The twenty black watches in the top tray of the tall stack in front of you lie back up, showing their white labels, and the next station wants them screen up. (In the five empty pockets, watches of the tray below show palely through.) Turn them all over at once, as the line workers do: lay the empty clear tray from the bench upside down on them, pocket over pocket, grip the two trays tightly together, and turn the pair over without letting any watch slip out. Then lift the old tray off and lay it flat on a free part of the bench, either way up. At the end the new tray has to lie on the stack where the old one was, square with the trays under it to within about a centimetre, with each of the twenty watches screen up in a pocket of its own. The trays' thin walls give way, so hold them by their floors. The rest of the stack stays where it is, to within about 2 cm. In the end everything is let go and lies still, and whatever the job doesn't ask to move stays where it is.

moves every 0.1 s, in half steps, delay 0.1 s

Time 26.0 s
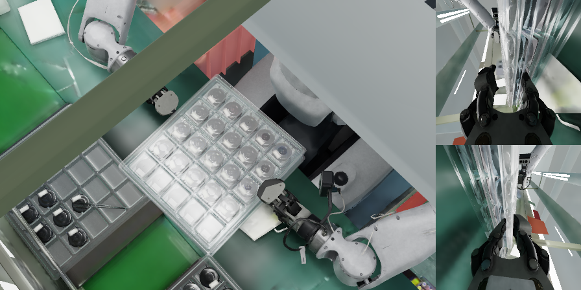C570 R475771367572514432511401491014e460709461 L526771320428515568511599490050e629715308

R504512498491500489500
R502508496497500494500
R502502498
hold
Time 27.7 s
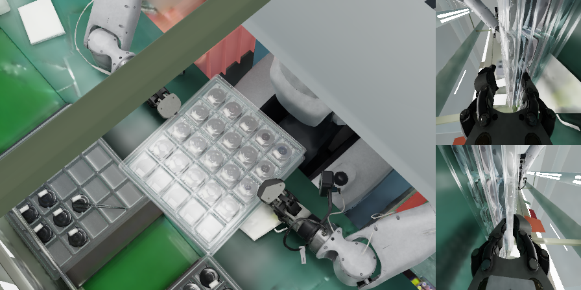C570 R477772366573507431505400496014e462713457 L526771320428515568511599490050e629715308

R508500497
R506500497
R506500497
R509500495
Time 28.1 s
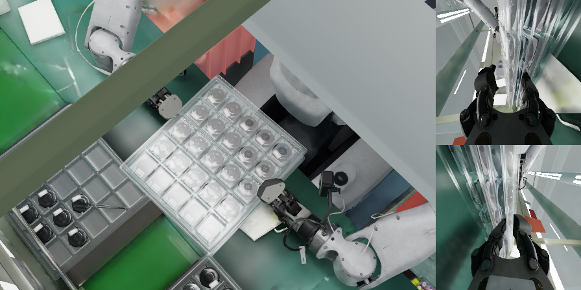C570 R477772365573507431505400496014e462713457 L526771320428515568511599490050e629715308

R509500495
R500500500
hold
hold
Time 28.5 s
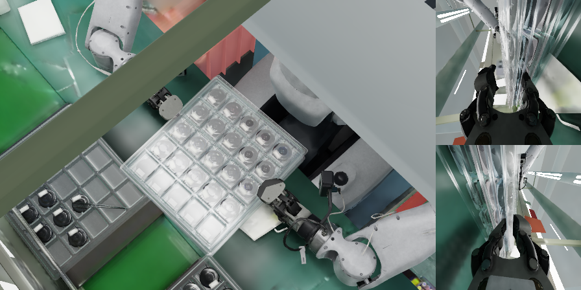C570 R478772365573507432505400496013e462713457 L526771320428515568511599490050e629715308

hold
hold
R500492500500500500518 L498502502
R498484502500500500518 L498502502
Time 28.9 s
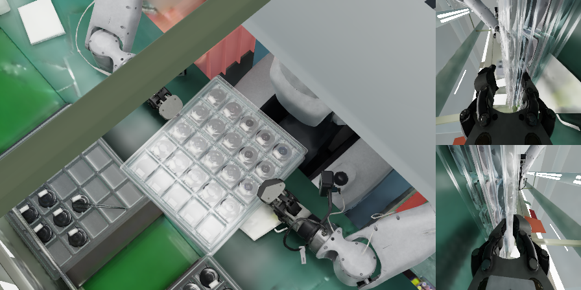C570 R478772365573506432505400496019e461713458 L526771320428515568511599490050e629715308

R498486502502500500512 L496502502
R502496500513500513500 L496502504
R504500498522500524500 L496502504
R508498499525500529500 L496502504
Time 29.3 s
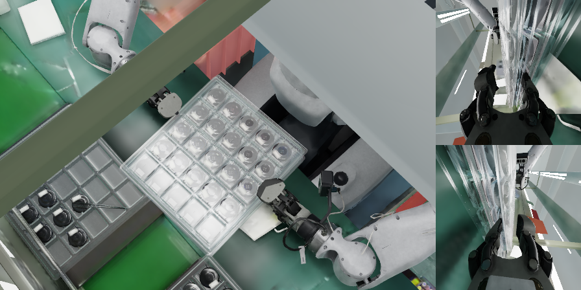C570 R477771365572515432511401490030e460709460 L526771320428515568511599490050e629715308

R510498499525498529500 L496502504
R510496499515498516500 L496500504
R510496499 L496500504
R510496499 L498502504
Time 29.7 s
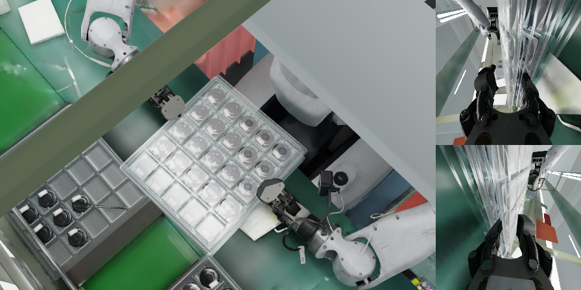C570 R478770364568535435525406476031e458702465 L526771320428515568511599490050e628716308

R510494497 L498502504
R513492495 L498500504
R515490493 L498500504
R515490493 L498502504
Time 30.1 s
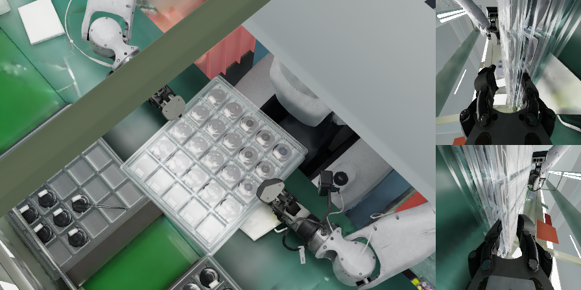C570 R478770364568535435526406475032e458702465 L526771320428515568511599490050e628716308

R513492493 L498502504
R513494491 L498500504
R513494491 L498500504
R515494491 L498502504
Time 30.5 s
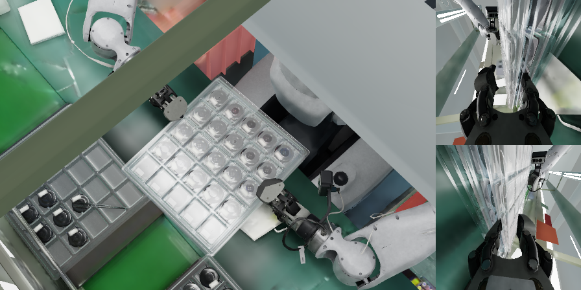C570 R479770363568536436526407475032e458702465 L526771320428515568511599490050e628716308

R515494489
R515494489
R515494489
R515494491
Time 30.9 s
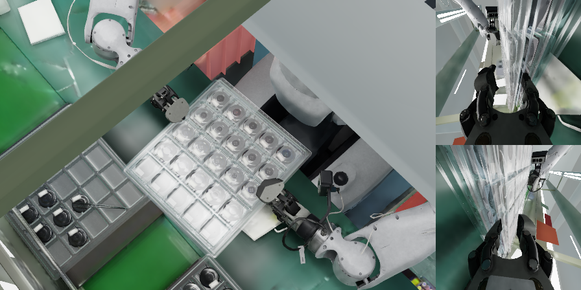C570 R481769362568536436526407475032e458702465 L526771320428515567511599490050e628716308

R515492491
R515492489
R515492489
R513492491
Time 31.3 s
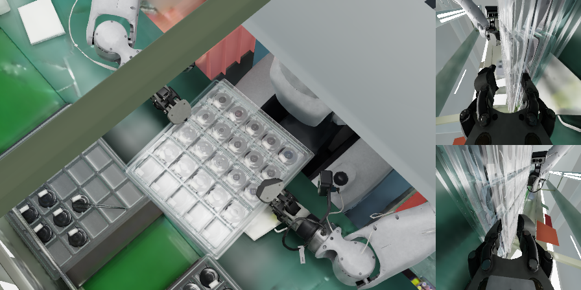C570 R482769361568536436526407475032e458702465 L526771320428515567511599490050e628716308

R511494495
R509494495
R508494497
R508496497
R508496497
R508494497
R508494497
R500490504 L498502502500500502460
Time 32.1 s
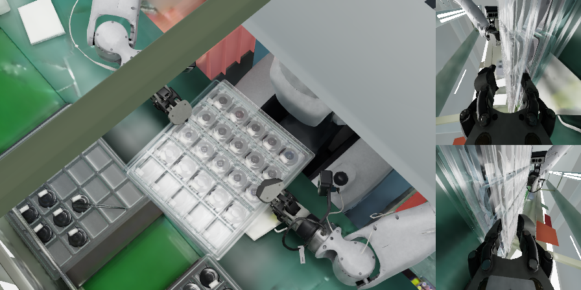C570 R482769360568536436526407475032e458702465 L526771320428515567511599490050e628716308

R491486513496498498500 L498502502500500502460
R475480526487498489520 L498498504502500500462
R458482536484500482520 L498498502500500500477
R465500529482502478535 L498498500500500502477
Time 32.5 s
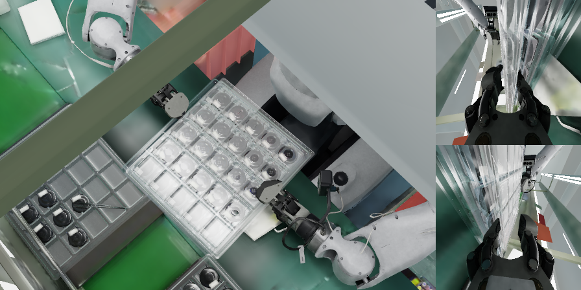C570 R480765364571526435520404483045e458703465 L526772321428514567511599490024e628716308

R483508514478502476525 L500498500500500502477
R498514502482502478532 L500496500498500498490
R503514494484502480521 L502492500
R507508491489500489512 L502484500494502495490
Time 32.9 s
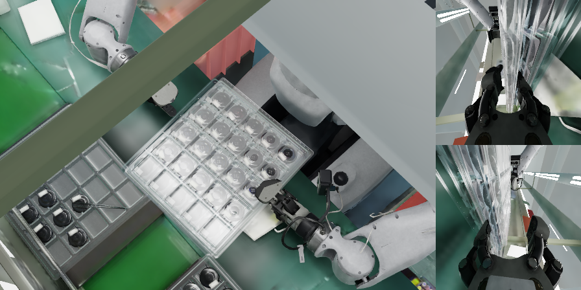C570 R476765367573505432504400497086e460709461 L525771321428515567511599490024e629715308

R511506489 L502478500493500493490
R509500491 L498480504495500493490
R509500493 L495488508
R511498493 L489494513
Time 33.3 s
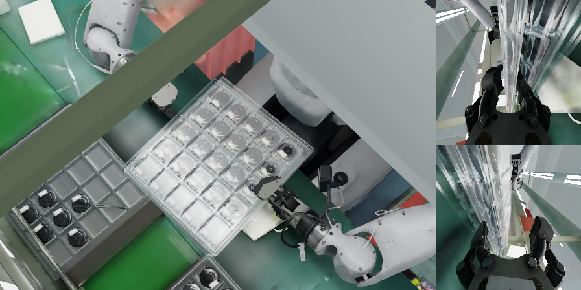C570 R477766365573501431501400500093e461712458 L525767321428520567515598487024e631713307

R511498493 L484500517
R511498495 L480502520
R511498495 L480500520
R511498495 L482500520
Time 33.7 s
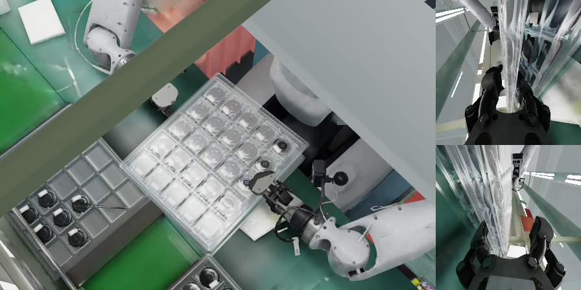C570 R477766365573501431502400500093e461712458 L521767324428520567515598487024e630714307

R511498495 L482500520
R510498497 L489502513
R510498497 L491502507
R510498497 L491502507
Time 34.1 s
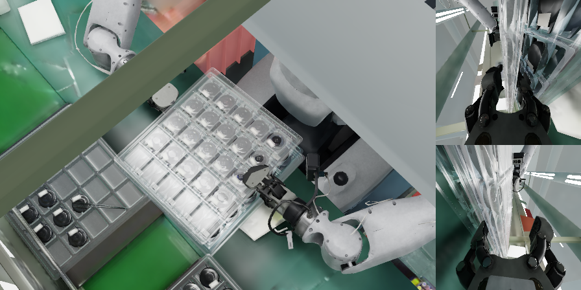C570 R477766365573501431502400500093e461712458 L518766328428520567515598487023e629715308

R506498499500500498460 L495502506
R504498500500500498460 Le501494490
R506498501498498498460 Le501492488
R504502496498498498460
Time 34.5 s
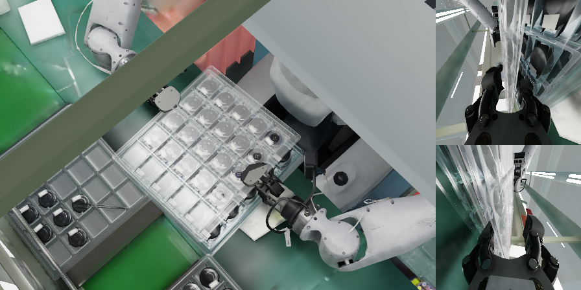C570 R477767365573502431501400499058e461712458 L517766329429519567515598487023e629715308

R503502494496500498460 L500504496
R503500492496500500462 L500504496
R503498492498500500477 L502506496
R503496494498500500477 L502506498
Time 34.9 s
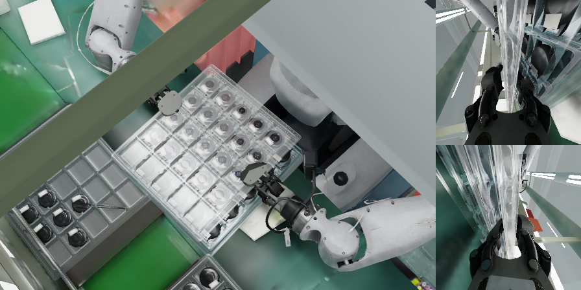C570 R478769366573502432501400499023e462713457 L517766329428519567514598487024e629715307

R503494494498500500477 L502504498
R503494494
R503494494
R503494494
R503494494
R500494496
R500486496 L500496500504500504490
R500478496 L500488500509500511490
R500462496499502494490 L498472500517500514490
R498452498501502490490 L496456500525500514490
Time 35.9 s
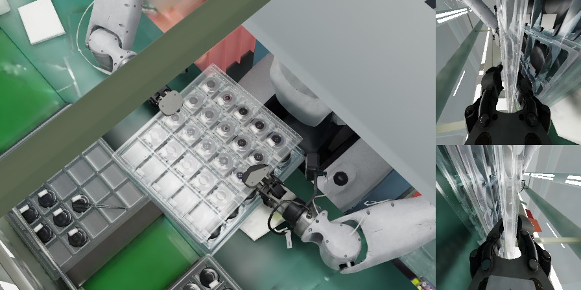C570 R479766365573500432500400499023e461712458 L518766328428515568511599491024e628715307

R498442496514502485490 L494442495530500505490
R503438494524502484490 L495434491533500495490
R505432492524502480490 L497426490529502487490
R505434494524502476490 L497422490528502483490
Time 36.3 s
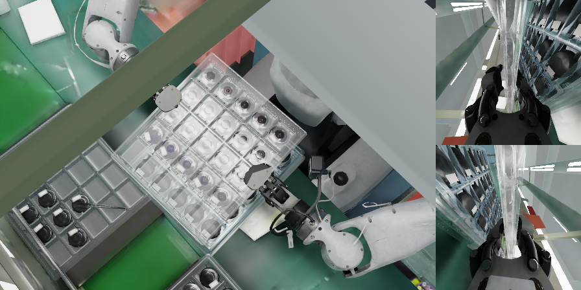C570 R479755363572500430488402487023e459705464 L518756326427502569514598512024e629714307

R507434495525500474490 L499420490528502481490
R507434495525500474490 L499422490528502481490
R507432493522502476490 L499422490526502480490
R507432493524502476490 L499422490526502480490
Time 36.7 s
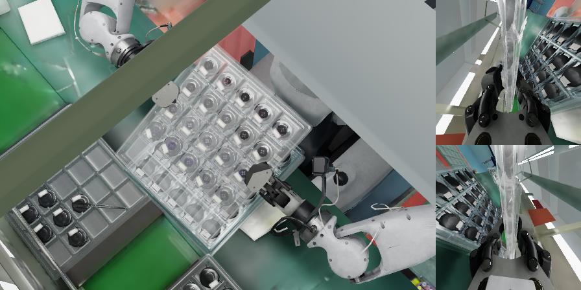C570 R480741361570499429468410469023e457698468 L519743324428501570532589532024e632708302

R507438495525502474490 L501428492528502481490
R506444497523502474490 L501434492528502481490
R506456499523502474490 L499446494528502479490
R504462498523502474490 L496454496526502478490
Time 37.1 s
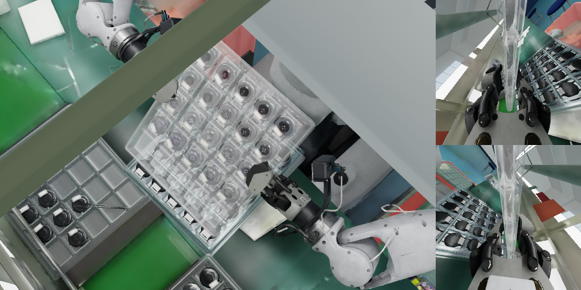C570 R481730359568499427451426455023e456691472 L519731321429500570547574548024e635702299

R504466498523504472490 L496458496526500480490
R504466498521506472490 L498456496528500481490
R504466500521504472490 L498458498528500479490
R504468500523504472490 L498458498526500478490
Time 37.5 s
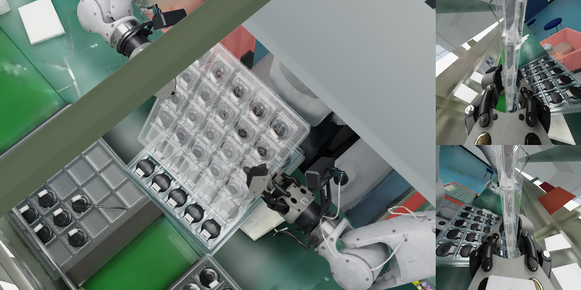C570 R482723358565498424435447446023e456686474 L519724319428499569559553562024e636699297

R504472500523504474490 L498462498526500478490
R502476500523504474490 L498468500526500478490
R500486500523504474490 L498476502526498478490
R500492502523504474490 L500484504526498478490e504468482
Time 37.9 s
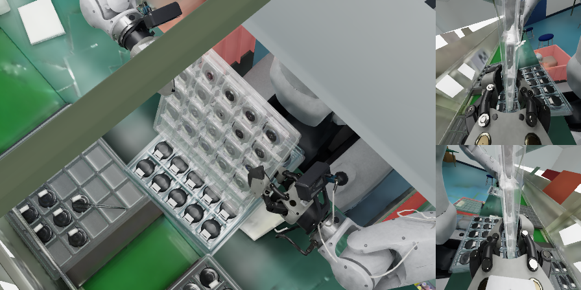C570 R483719358562499422425472441023e457682476 L519720318427500568566528570024e637695295

R500496502525502472490 L499488506528498477490e502462476
R498498502525502472490 L499488506527498474490
R498498502523504474490 L500488504526498476490
R498500502525504474490 L500488504526498476490
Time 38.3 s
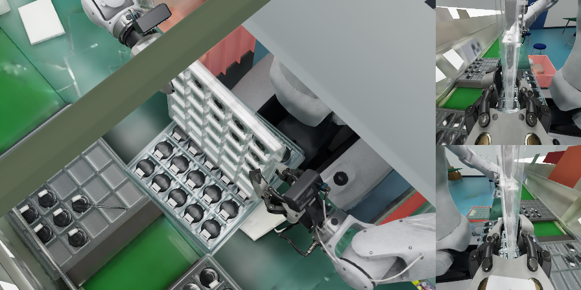C570 R483718358561501420420499439023e457680477 L519719318425502567567500575024e638689292

R498500502525502472490 L498490504526498476490
R496500502525502474490 L498488504526498476490
R498500502525504474490 L498490504526498476490e494466481
R498502502525504474490 L498490504525498474490e494468481
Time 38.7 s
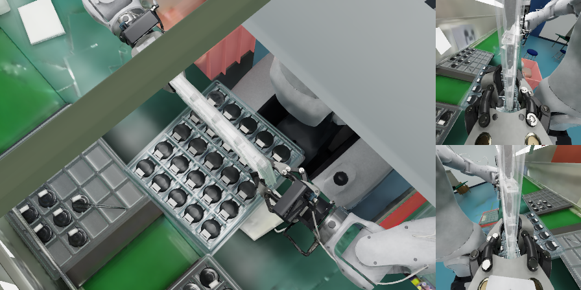C570 R483718358559504420422526443023e457679478 L519720318425504566562473573024e638685290

R498506502525502474490 L496492504525498474490
R496506502525502474490 L496494502524498476490
R498508502525502474490 L496496502526498476490
R498508502525502474490 L494496501527498474490
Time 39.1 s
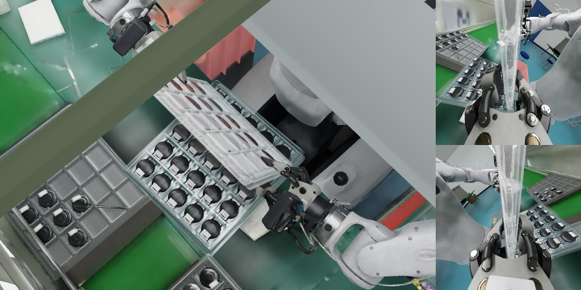C570 R483719358559507420429552452023e457678478 L520720319425508566553448567024e637680287

R494516499527500474490 L492504499525498474490
R492522497525500474490 L492510499524496476490
R487542493524498476490 L488530497524496476490
R483556490525498474490 L486546495526496476490
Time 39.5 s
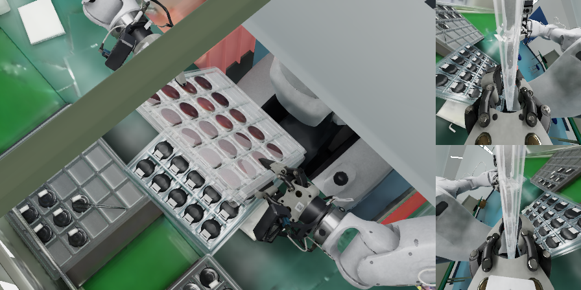C570 R482722358561510422441573464024e457680476 L519724319426511566539427556025e635681286

R481566488525498474490 L485554492526494476490
R481568488525496474490e501566470 L485556492526494476490
R479568486527496474490e503568468 L483556490526494476490
R481570486525498474490 L483556490526494476490e479554514
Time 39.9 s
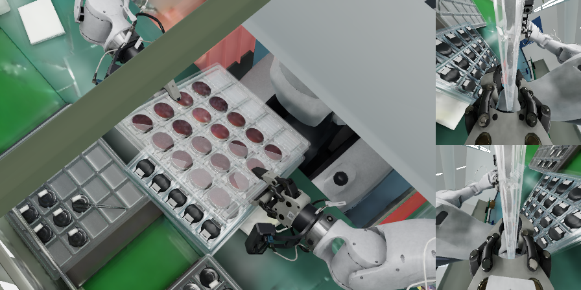C570 R479735356566513426458588478024e455691470 L518737318427513567522412542025e631689287

R481570488525498474490 L483558490526494476490e478554516
R481570488527498474490 L483558490526492476490
R481566486524498478490 L483554490524494478490
R483558488520498482490 L483546488522494482490
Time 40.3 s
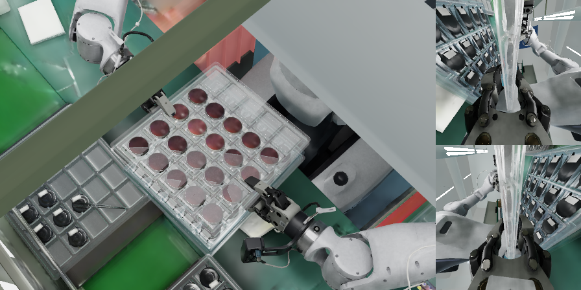C570 R476748353570514430476597495024e455701462 L516750317427514567503403524025e627699289

R487542493515498487490 L487532491515496487490
R492536495511500493490 L488526495511496493490
R494532497507500495490 L490522495509498495490
R496530500507500495490 L492520497507498495490
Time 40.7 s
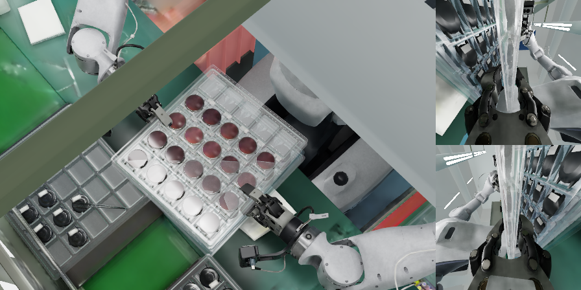C570 R475756352572514432485599504024e455706456 L515758316427514567494401515025e623704291

R496524500504500496490 L490514495504498496490
R496520502504500496490 L492510497504498498490
R498514502 L492504497
R498514502 L492504497504498500490
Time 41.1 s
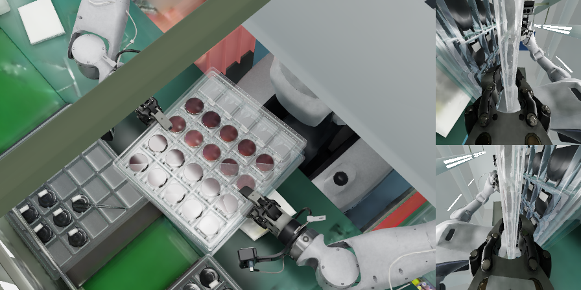C570 R474761352573514433488599507024e456709453 L515762316428515568491401512025e621706291

R498514502504500498490 L492506497
R498516502 L492506497504498498490
R498516502 L492504497
R498512502 L492500497
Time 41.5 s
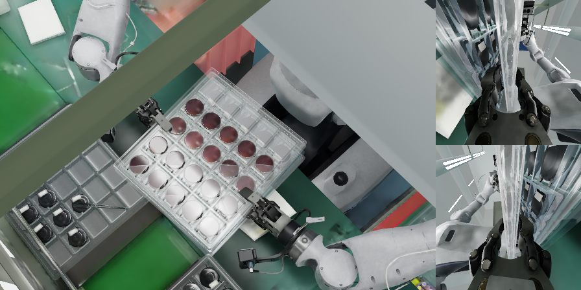C570 R474762351573514433489599509024e456709452 L515764316428514568490401510025e620707292

R498506504 L492496499
R498504504 L492494499
R498504504 L492494499
R498504504 L492494499
R498504504 L492494499
R498504504 L494494497
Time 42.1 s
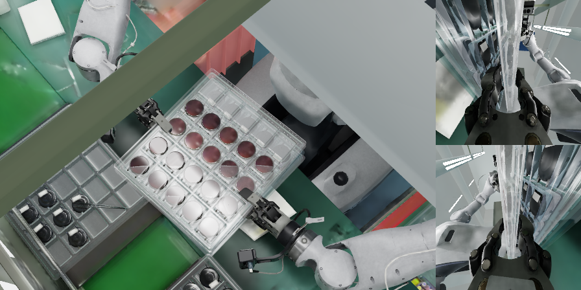C570 R474763351573514433489599509024e456710452 L514765316428515568489401510025e619708292

R500504502 L494494497
R500504502 L494494497
R502506504502502498490 L496498498
R505510507 L498502500502502500490
R507510507502502500490 L500504500
R510510505500502500490 L502504498
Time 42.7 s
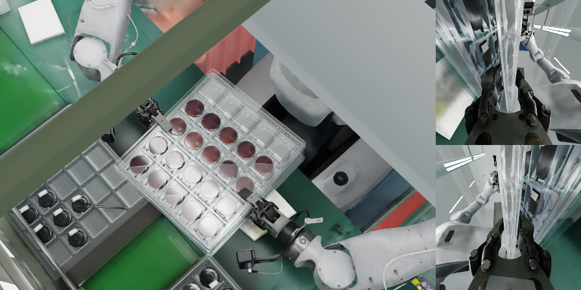C570 R474764352572514432490599509024e457710452 L514765316428514568489401509025e619708292

R511512507500502500490 L504504500500502502490
R509510507 L504504500
R506512505 L500506500
R504514502 L500508500
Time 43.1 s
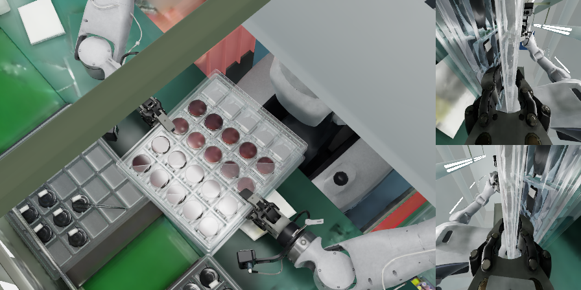C570 R475765353571514431490599509024e457710453 L515767316429514569489401509025e618709292

R504514502 L500508498
R504512502 L500506498
R504510502 L500504500
R504510502 L500504500
